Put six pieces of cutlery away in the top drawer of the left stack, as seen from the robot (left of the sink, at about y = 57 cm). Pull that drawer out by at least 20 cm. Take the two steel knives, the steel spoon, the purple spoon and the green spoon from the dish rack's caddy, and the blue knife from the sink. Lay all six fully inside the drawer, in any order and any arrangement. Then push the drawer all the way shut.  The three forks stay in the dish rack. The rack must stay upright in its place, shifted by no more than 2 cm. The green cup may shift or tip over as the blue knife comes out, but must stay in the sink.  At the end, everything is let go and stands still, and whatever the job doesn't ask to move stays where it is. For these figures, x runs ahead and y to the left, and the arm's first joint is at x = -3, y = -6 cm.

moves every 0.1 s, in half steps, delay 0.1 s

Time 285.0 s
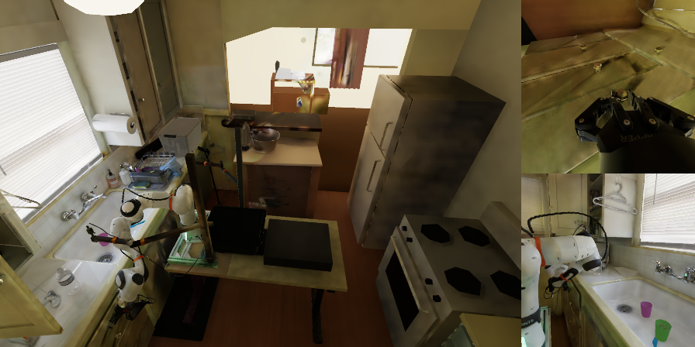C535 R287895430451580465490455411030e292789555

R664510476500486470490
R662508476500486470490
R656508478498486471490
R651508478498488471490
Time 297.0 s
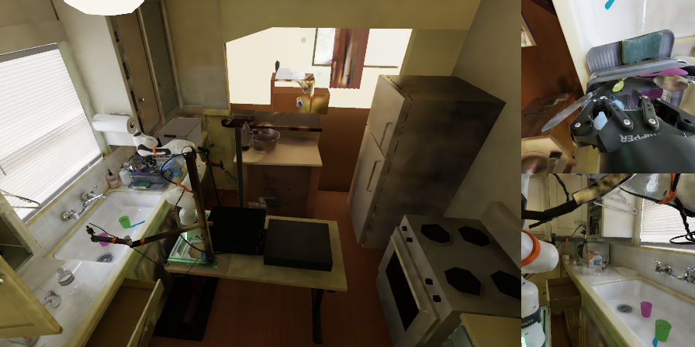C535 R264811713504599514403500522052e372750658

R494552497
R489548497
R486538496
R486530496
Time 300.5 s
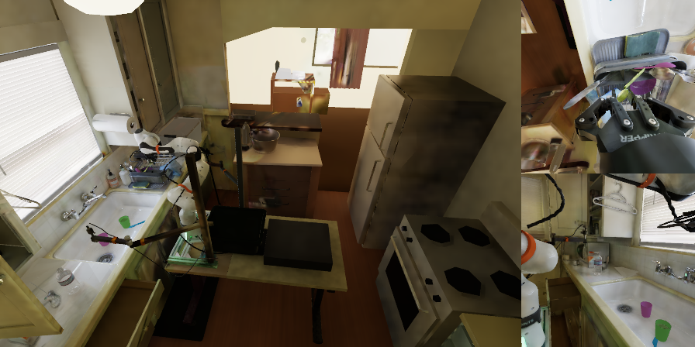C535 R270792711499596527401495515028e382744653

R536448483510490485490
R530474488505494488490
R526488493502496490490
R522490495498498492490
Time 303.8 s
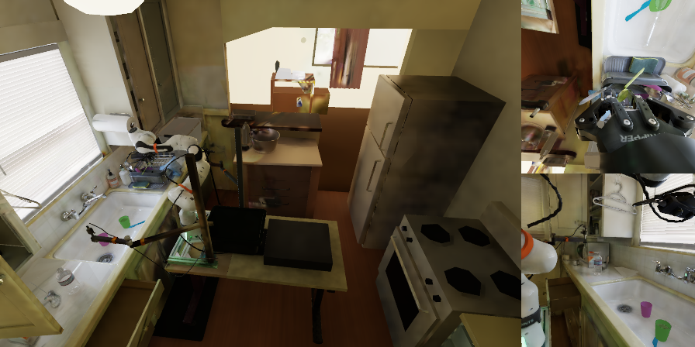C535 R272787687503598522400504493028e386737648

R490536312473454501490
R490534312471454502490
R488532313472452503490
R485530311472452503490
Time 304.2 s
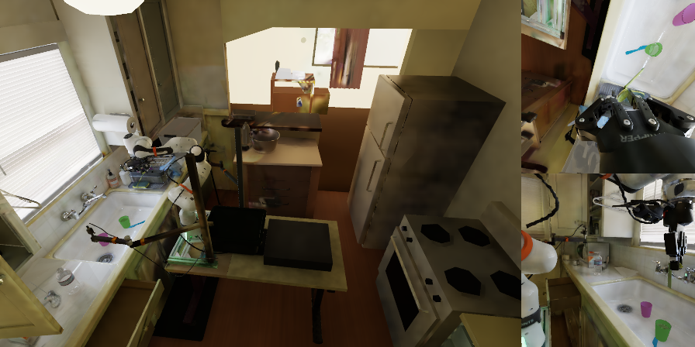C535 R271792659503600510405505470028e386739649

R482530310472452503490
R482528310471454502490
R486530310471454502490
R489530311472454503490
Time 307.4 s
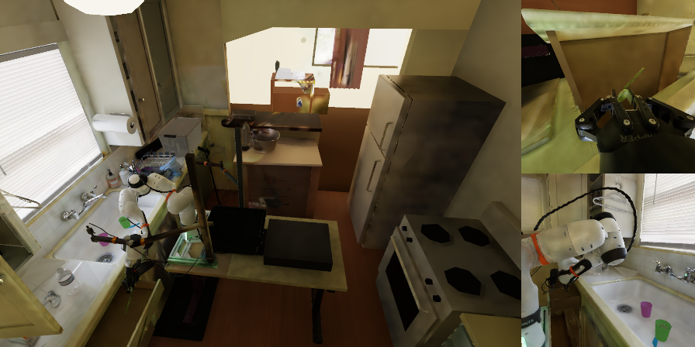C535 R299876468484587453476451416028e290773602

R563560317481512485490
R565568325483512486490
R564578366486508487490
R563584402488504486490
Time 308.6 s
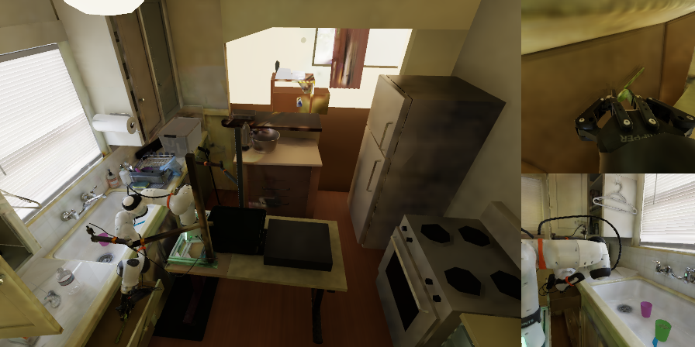C535 R298894439481585450466447422028e287795577

R574512474490494490519
R576510473490494490512
R578508472490494490500
R578508472490494490500
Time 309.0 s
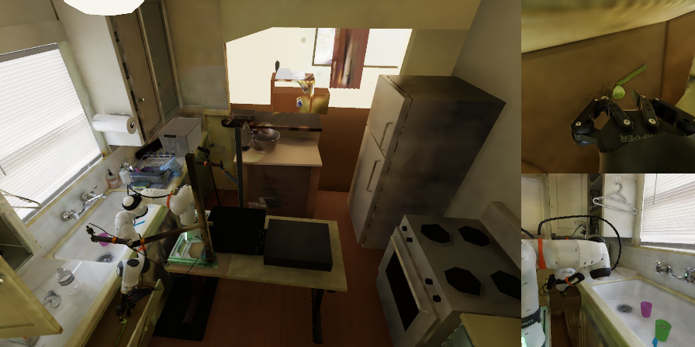C535 R298895440481585451466447422047e287795577

R578508472490494490500
R578508472490494490500
R576508473490494490500
R566506476491496491500
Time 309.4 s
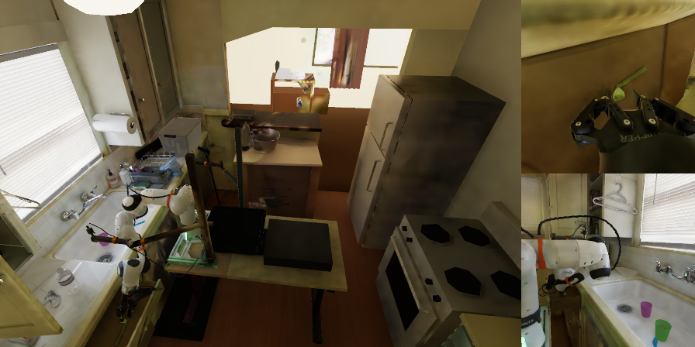C535 R302895438483584449467446422047e287796576

R546504484494498494500
R527500490495498496500
R517498493
R517498493
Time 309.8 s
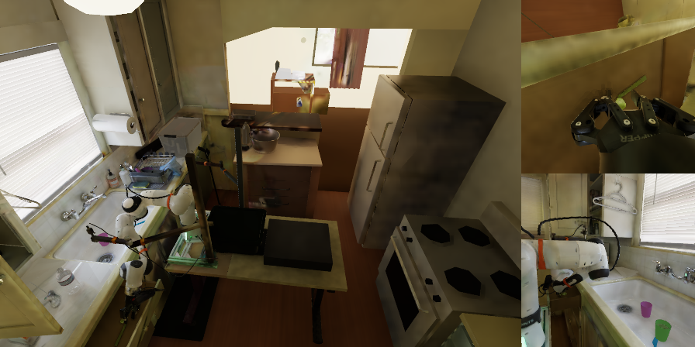C535 R305896437485584448466446423047e288797574

R517498493
R520498494
R520498494
R520498494
R520498494
R520498494
R518500495
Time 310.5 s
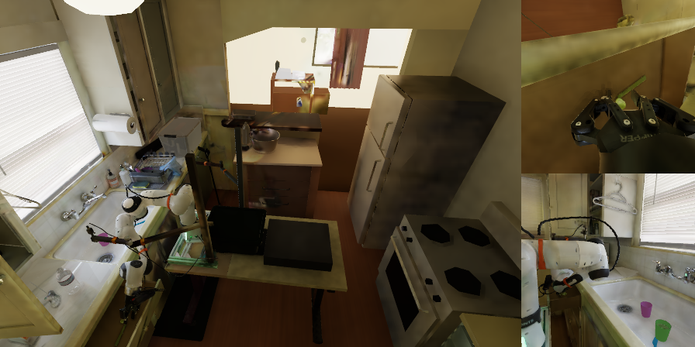C535 R306896437485584448466446423047e288797574

R514500497
R509500500
R504500500
hold
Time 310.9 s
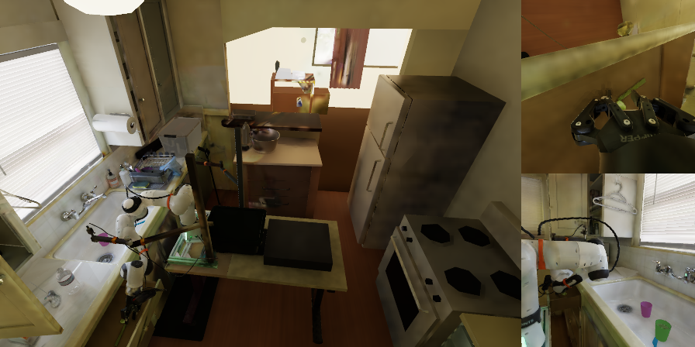C535 R307896436486584447466446423047e288798574

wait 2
R502470504
R501442506
R500420555503496501500
R497406608509492504500
R492410663514488506500
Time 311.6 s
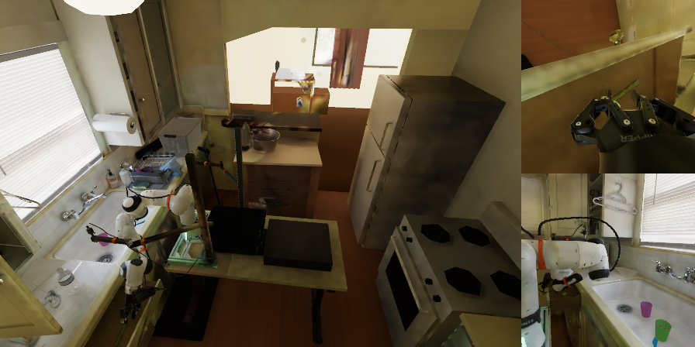C535 R308888437487582445466444424047e287794580

R489416699521484509500e506370663
R491418711524482507500e522356668
R494416712528480505500
R494410705532478501500
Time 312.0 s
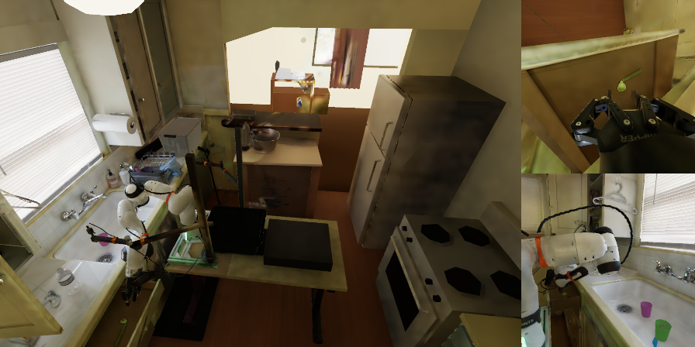C535 R305877462490585449472448419047e289780599

R493404699538476498500
R490402694540476499500
R488404693543476500500
R486410694544476501500
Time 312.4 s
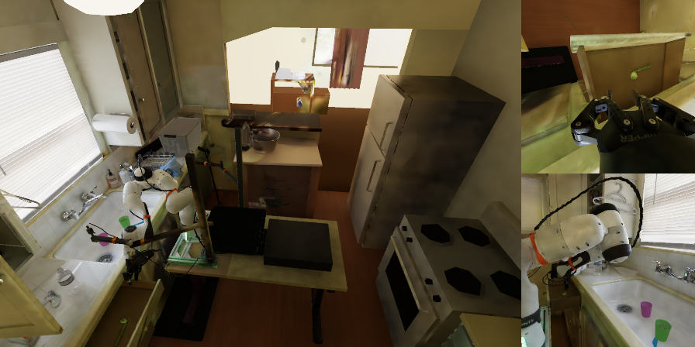C535 R302862486499592460477461411047e300761620

R483418697546474500500
R479426697547472502500e641418606
R475428695544470501500
R469430687541468501500
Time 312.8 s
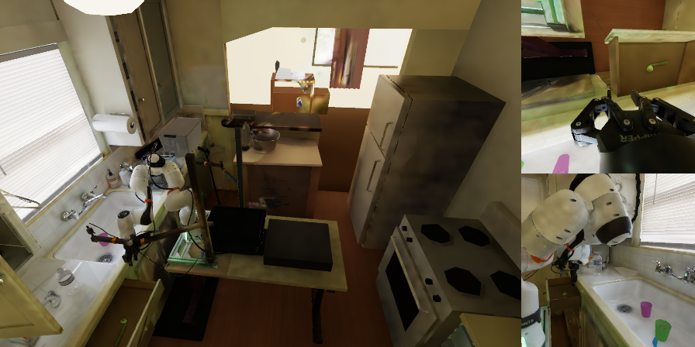C535 R295849512500598479487479403047e317747635

R466428682538468502500
R462426675535466502500
R462424670534466500500
R462422670533466498500
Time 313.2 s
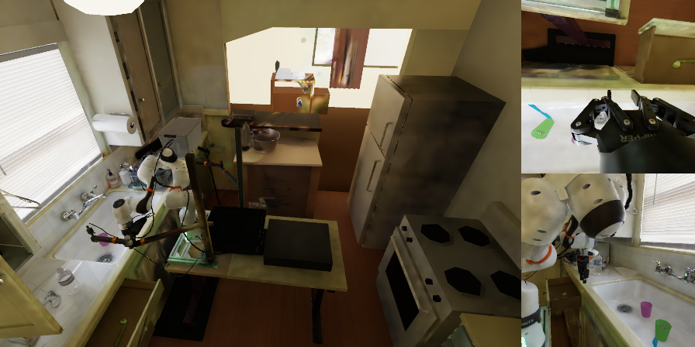C535 R287839537498600497500497400047e334744646

R460420671534468495500
R464418674535468493495
R469420675536470492495
R477422678536472487495
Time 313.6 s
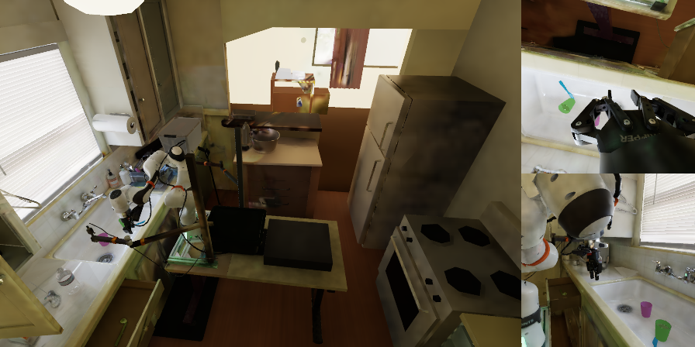C535 R278829561496599514512514402042e346744651

R484422681538472486500e569500518
R492424684541474483500e566496512
R494426687542474482500
R502430690543476479500
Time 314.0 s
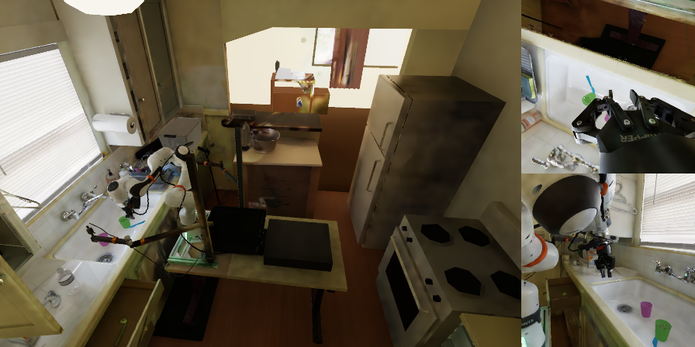C535 R275819587498595532523531408041e355743653

R507432691544478476500
R516434695547480473500
R524434696548482472500
R533436696551484468500
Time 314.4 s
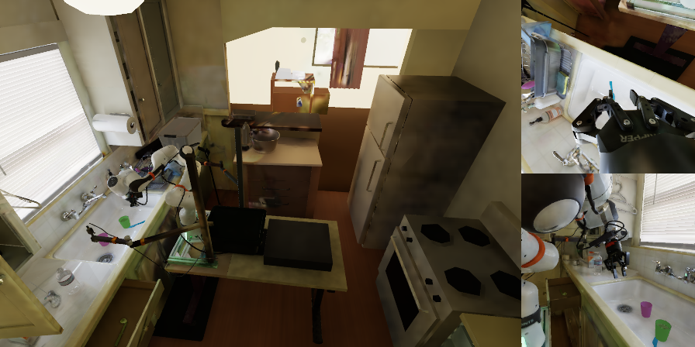C535 R274812614503586550534547418041e363742654

R542436696554486464500
R548436695554488462500
R553440692556490461500e557466471
R558444692557492458500e558466469
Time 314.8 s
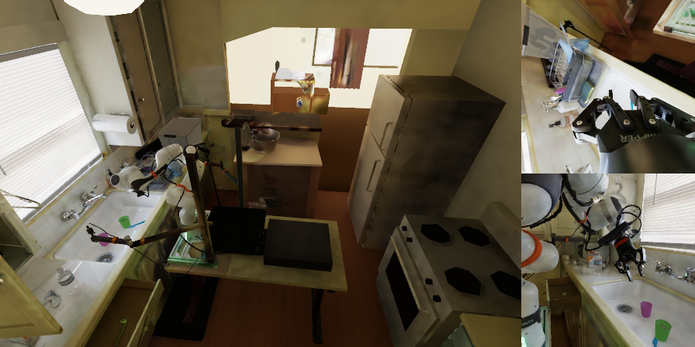C535 R277805641509571569545559433041e371741653

R561448690557492458500
R563452689555492459500
R565452688555494459500
R564470679546496464500
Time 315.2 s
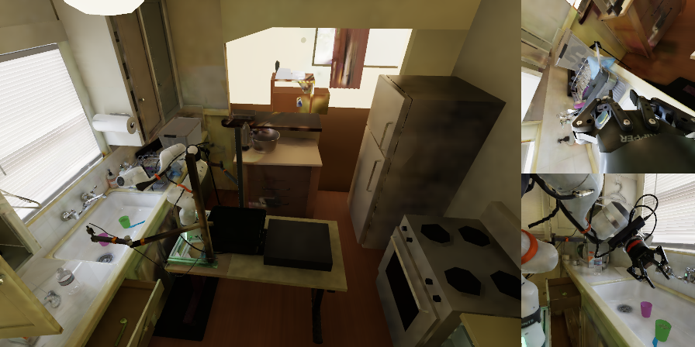C535 R283800669515549586556567452041e380739650

R559486673537496467500
R550510657525498475500
R546524645518498479500
R536526614511500483500
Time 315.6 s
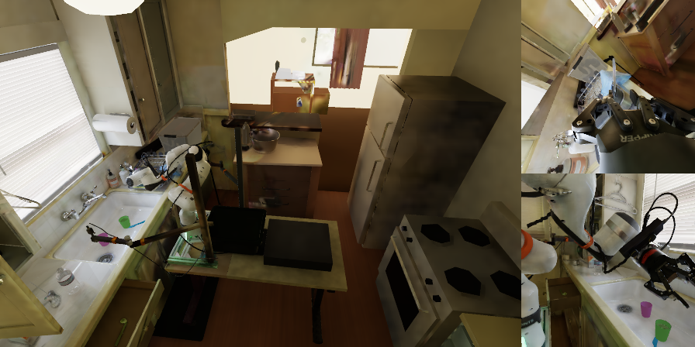C535 R289802693518535592563568462041e387738648

R529518591507500487500
R517502557505500488500
R510488536506500490500
R509482520504500491500
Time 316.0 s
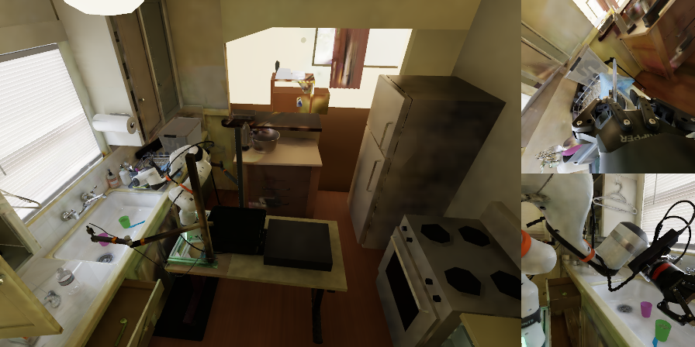C535 R292806703518533593564568463041e390739648

R509482516504500491500
R509482513504500491500
R510482515504502491500
R510484515504502491500
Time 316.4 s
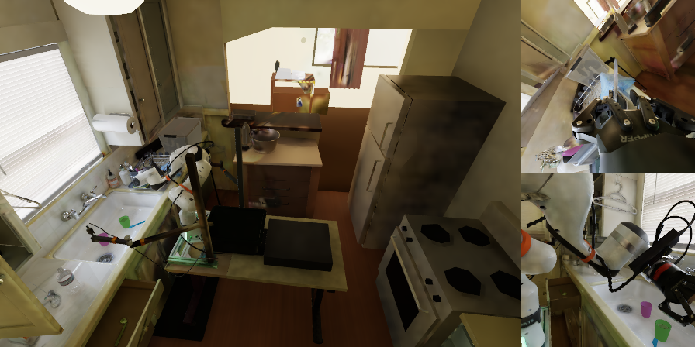C535 R291806703518533593564568464041e389739648

R510484515504502491500
R509484513504502491500
R509484513502502492500
R509484513502502492500
R509486513502502492500
R509486513502502492500
R509486513502502492500
R509486513502502492500
R509486513502500492500
R510488510502500492500
R508492507502500495500
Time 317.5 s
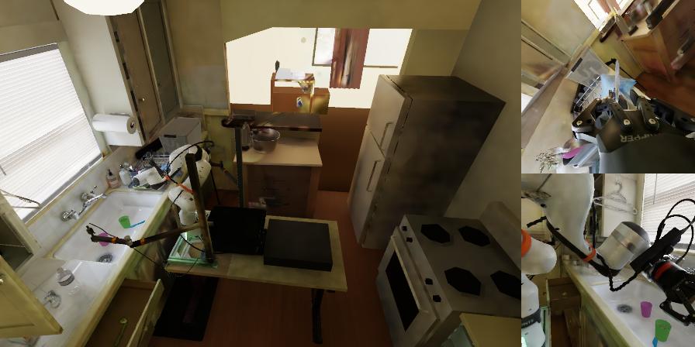C535 R292805704519532593565567464041e389738647

R509494504
R509496504
R509496504
R509496504
R508496502
R506496503
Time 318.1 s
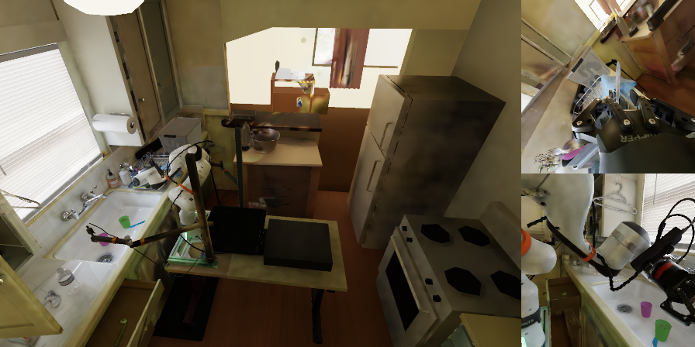C535 R292805705519531593566566464041e389737647

R504496500
R502496499
R501496497
R501496497
R508500514
R513504532
R519508551
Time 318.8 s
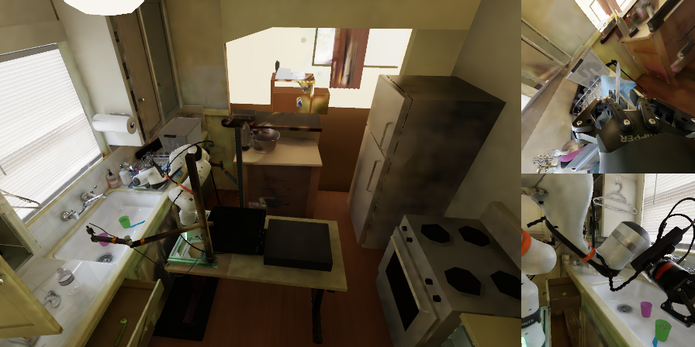C535 R293805706519531593566566464041e390737646

R520514567
R519518565
R513518559
R508514544
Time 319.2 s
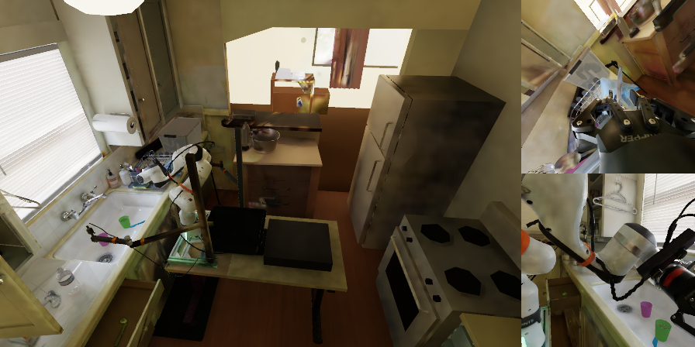C535 R296807715520531593566566464041e392738646

R501512531
R499508519
R496506509
R496504505
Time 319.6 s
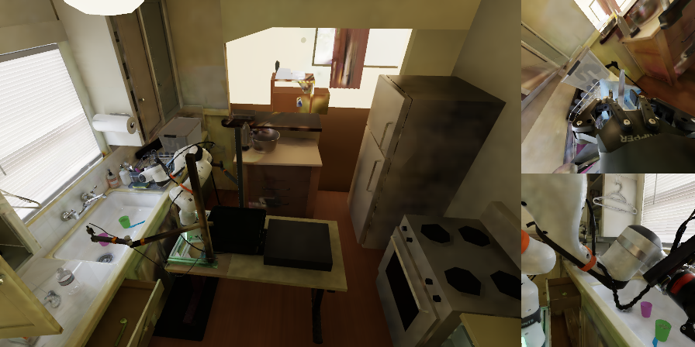C535 R297808719520531593566566464041e393738646

R495504503
R495504503500500500460
R495504503500500500460
R496504500500500500463
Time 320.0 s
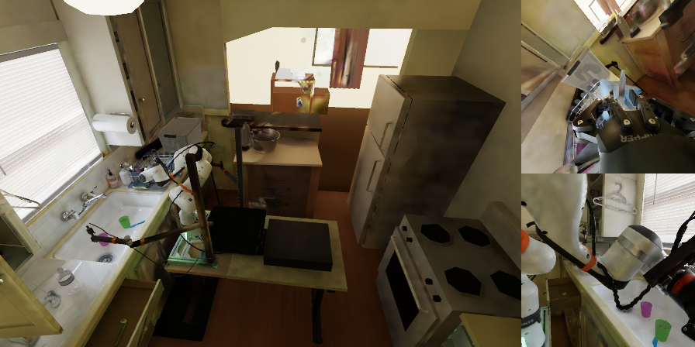C535 R297807719520531593566566464028e393738646

R496504500500500500472
R496506500500500500482
R497508499499500498491
R496508497500500500492
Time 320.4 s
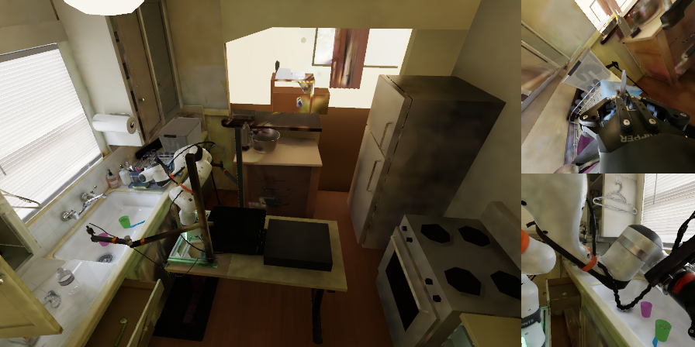C535 R297807720520531593566566465008e393738646

R496508497500500500492
R496508497500500500493
R496508497
R496508497
R496508497
R496508497
R509492500
R521474500
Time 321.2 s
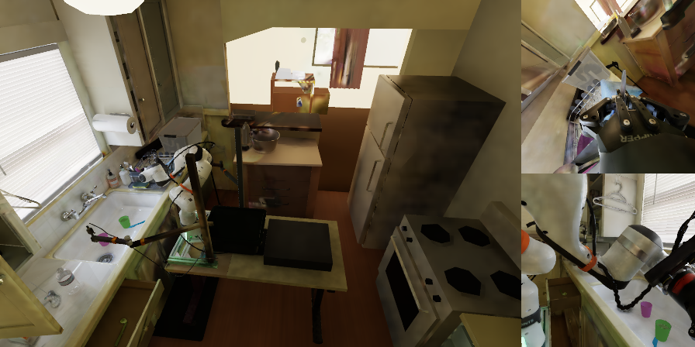C535 R297807720519530593567566465008e394738645

R538448502
R554422503
R559398496e586482436
R558386485e587486433
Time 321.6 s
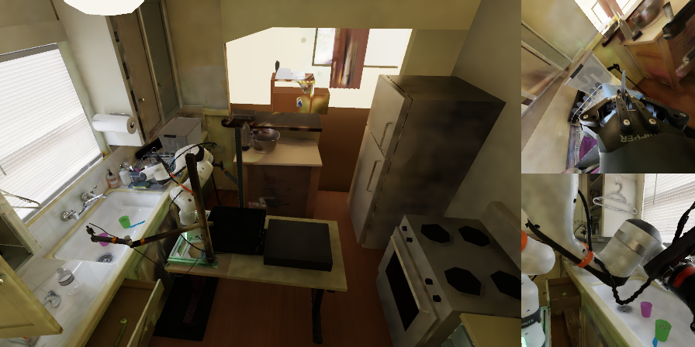C535 R300801721520529594567565466007e397737643

R540374474
R524368464
R512388464
R512408468
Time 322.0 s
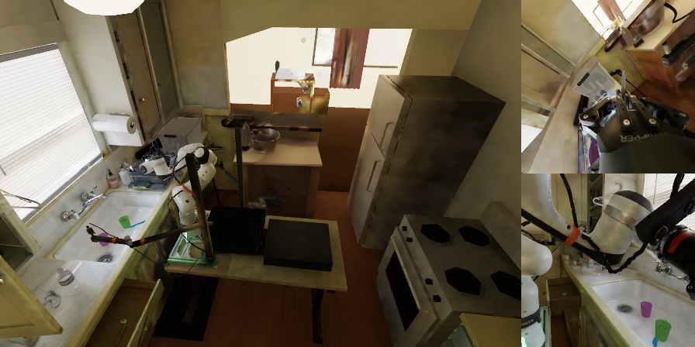C535 R304781718519529594568566467007e405734635

R517440482495504503494
R524464489495506503494
R526476497495506503494
R527480499496506502494
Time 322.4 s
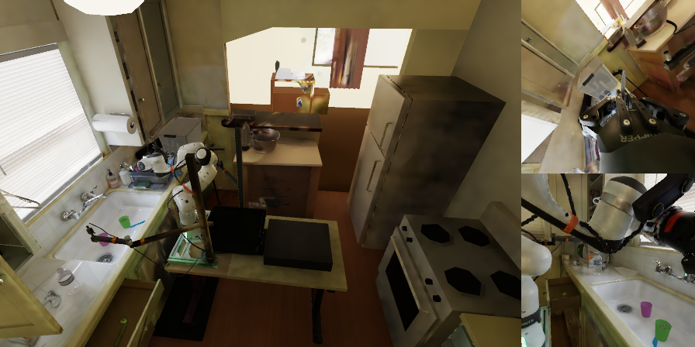C535 R303776716517529594568565467007e407734633

R527480499496506502494
R526480497496506502494
R524480498497506504494
R524480498497506504494
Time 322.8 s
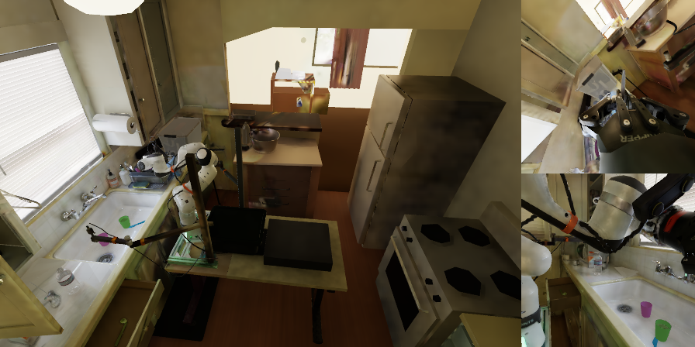C535 R303776716517530594568565467007e408734633

R524480498499506503494
R524480498499506503494
R524480498499506503494
R524480498499506503494
R524480498499506503494
R521482498496506502494
R516488496
R508494498
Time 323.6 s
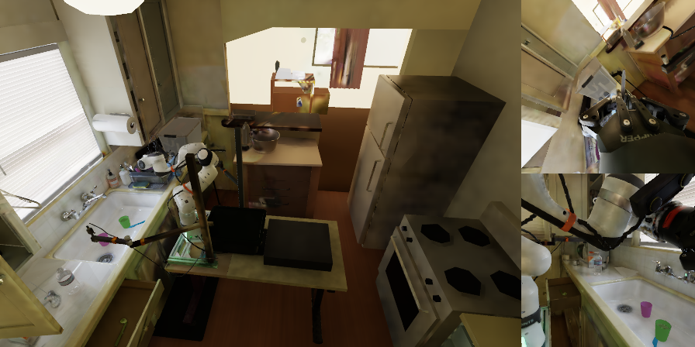C535 R305774716519530593567566465007e409735632

hold
hold
hold
hold
hold
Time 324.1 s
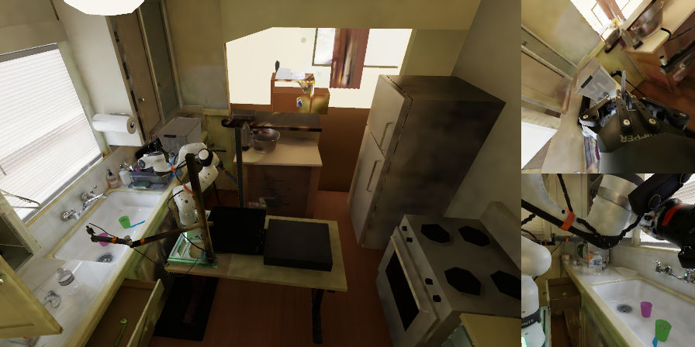C535 R306774716519531593567565464007e410735632

hold
hold
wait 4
R485510463492498502494
R471520425482496505494
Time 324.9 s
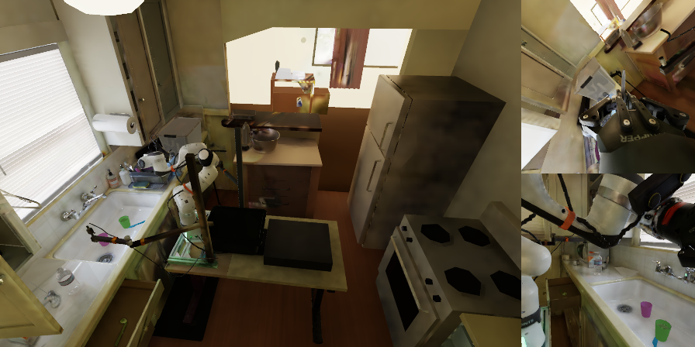C535 R306774715520532593566565463007e409735633

R454530377472494506494
R444538346464492508494
R440544330462492509494
R441548327460494510494
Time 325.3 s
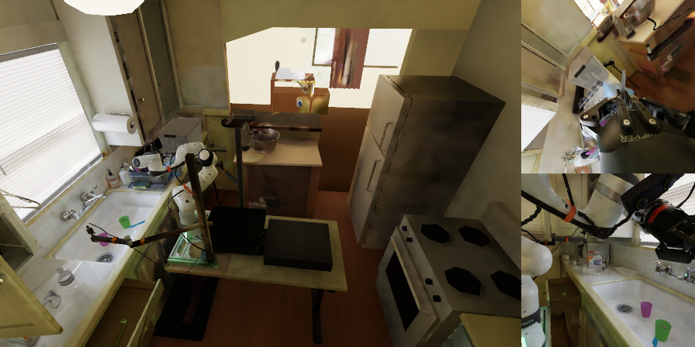C535 R298778695516549586566559454007e406735635

R442548329458494511494
R443548331459496513494
R443546335457496514494
R442542338457498514494
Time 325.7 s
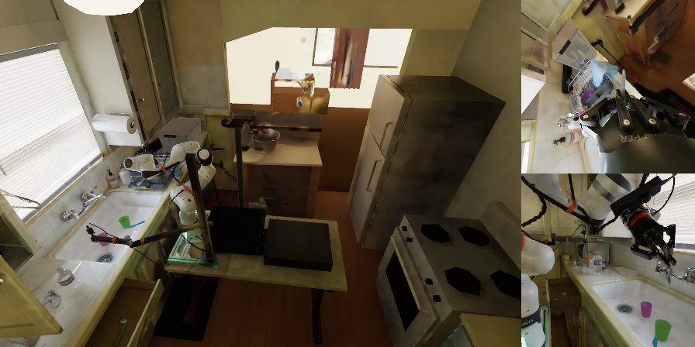C535 R289785667509568573567550445007e399735640

R441540339457498512494
R438538338457498512494e422510542
R435538337457498512494e420512541
R434542335455498513494
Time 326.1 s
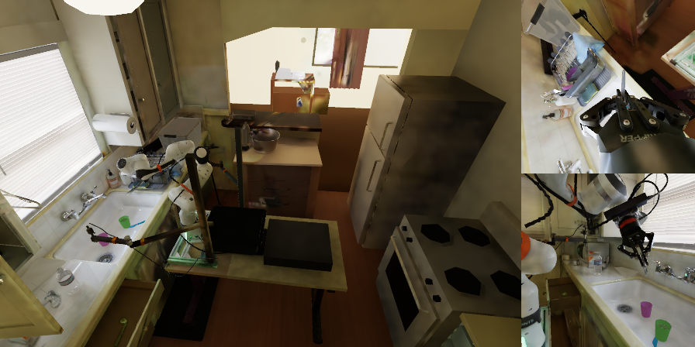C535 R281791642504582557567540437007e389736645

R438550334454496511494
R440556333453494509494
R450560331455490508494
R458564329456488508494e426534535
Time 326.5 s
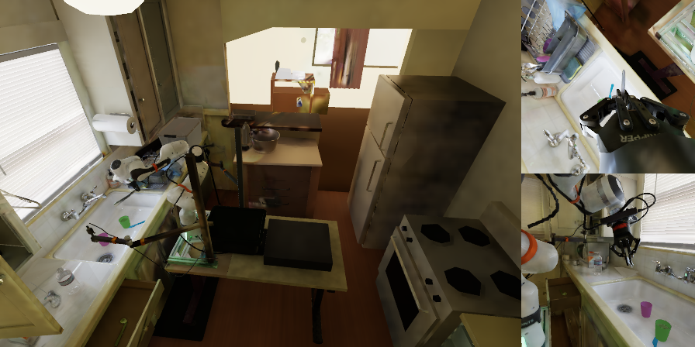C535 R274798616498593537570528434007e378738649

R472570329458482507494e427544537
R483578325459478504494
R500586323461472503494
R514590322462470502494
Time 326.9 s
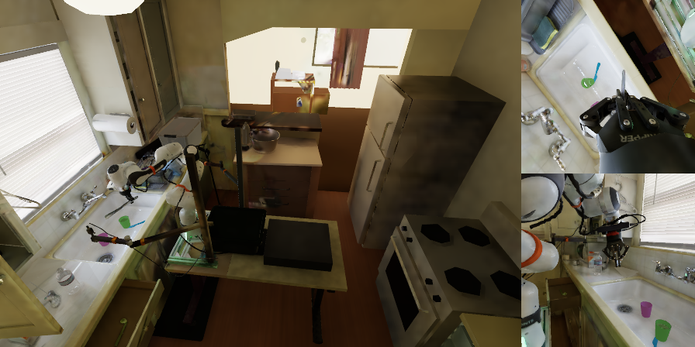C535 R270807590494598519577517439007e366741653

R527594327466466500494
R537596328468462499494
R549598333472458499494e419554518
R554598339475454500494e411554512
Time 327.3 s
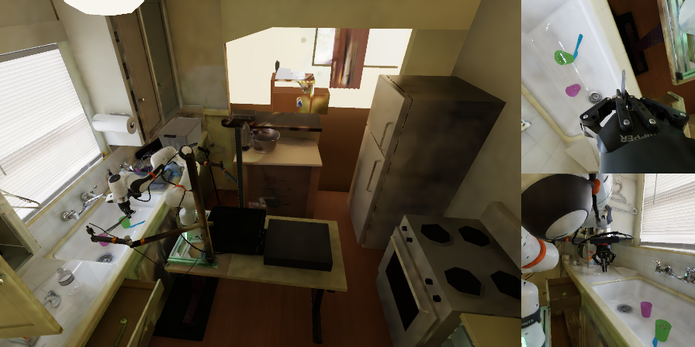C535 R275819565494600503588507453007e355746655

R561600343478448501494
R568600343478446501494
R572600346480444501494
R574600347480442501494
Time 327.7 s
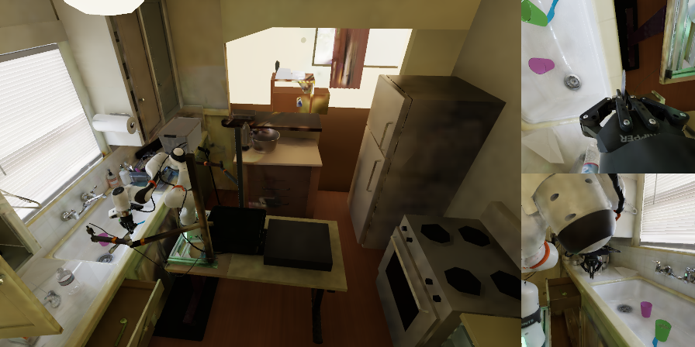C535 R284834543497600493597502477007e340752653

R574600347480444501494
R572600348479446500494e367538435
R566598344476456502494e369544425
R559594339471466502494
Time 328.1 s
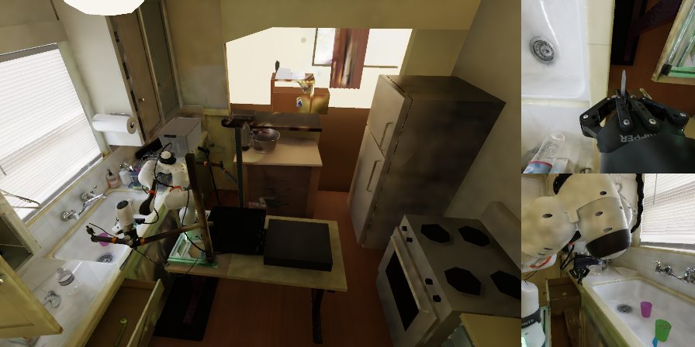C535 R296848521500599484600500503007e322757645

R547588330463484504494
R541584323458498502494
R537580319451510501494
R535576316447518499494
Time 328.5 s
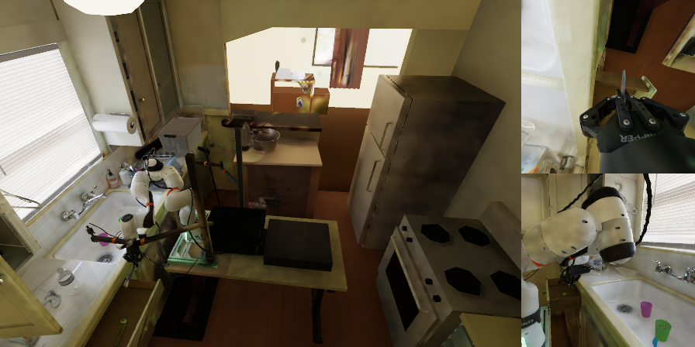C535 R300861498498595468599505509007e304766631

R537578315457522496494
R539582315468522492494
R541582331498514488494
R538584348523508483494e440548291
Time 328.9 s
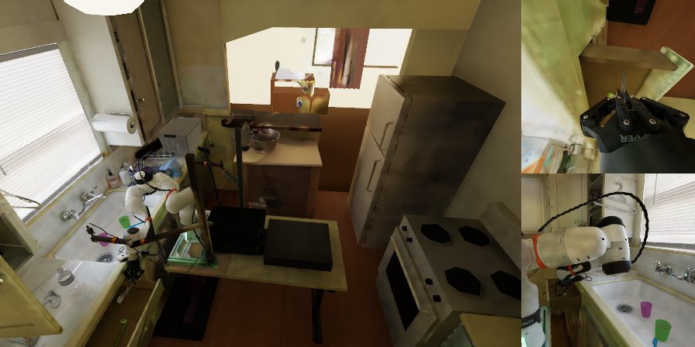C535 R303873474494590456600505497007e292779612

R530578375543502484494e460508278
R524570396554498487494
R515568415558494489494
R510570426559492491494
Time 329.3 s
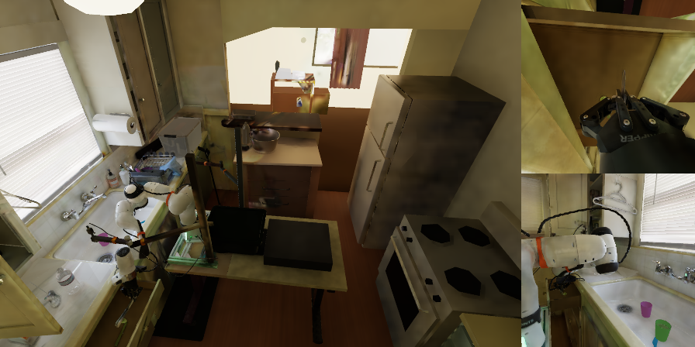C535 R308885458503598480600496496007e287785584

R504574448542492493494
R503582464527494495494e524514385
R503580485514494497494e519514431
R501574502507496496494
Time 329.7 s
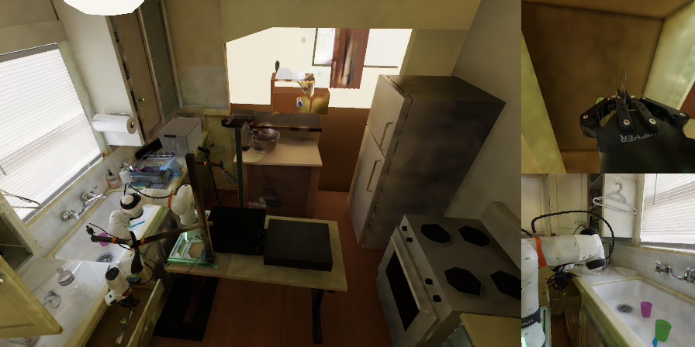C535 R308893451505600499600495497007e289786564

R502550504
R507530501
R511520499
R513514500
